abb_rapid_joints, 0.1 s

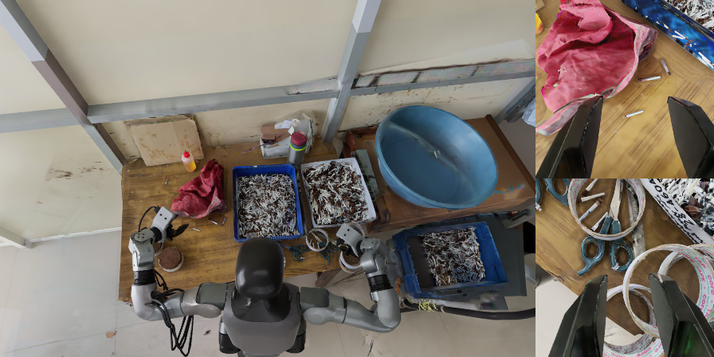R joints 16 -80 -36 -23 32 43 66, 217 -270 103, 33 34 -88, 79 -61 6, 27. L joints 9 73 47 -8 -42 46 -64, 256 296 141, 65 -49 -58, -59 -80 1, 47. Camera -121 1 1166, 48 1 -88, 5 -100 2
T_ROB_R: MoveAbsJ [15.9,-80.4,-36.5,-23.1,32.1,43.1,66.4], vmax, fine, tool0;
T_ROB_R: g_MoveTo 27.4;
T_ROB_L: MoveAbsJ [8.6,72.8,46.8,-8.1,-41.6,45.7,-63.8], vmax, fine, tool0;
T_ROB_L: g_MoveTo 46.7;

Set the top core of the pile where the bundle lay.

T_ROB_R: MoveAbsJ [15.9,-80.4,-36.5,-23.1,32.0,43.1,66.4], vmax, fine, tool0;
T_ROB_R: g_MoveTo 26.4;
T_ROB_L: MoveAbsJ [9.8,72.6,48.2,-5.6,-40.3,44.4,-65.5], vmax, fine, tool0;
T_ROB_L: g_MoveTo 47.3;
